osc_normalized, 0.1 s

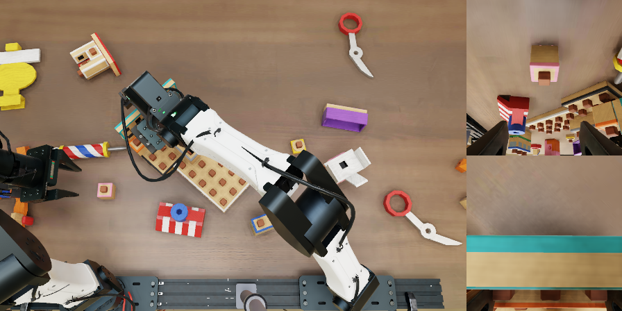R 359 154 87, 35 34 -87, 72 -70 2, 77. L 218 315 110, 1 -51 -86, 100 2 0, 51. Camera 32 -2 896, 29 -1 -96, 0 -100 1

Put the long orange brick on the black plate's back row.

[0.000, 0.000, 0.000, 0.000, 0.000, 0.000, -0.28, 0.000, 0.000, 0.000, 0.000, 0.000, 0.000, -0.08]
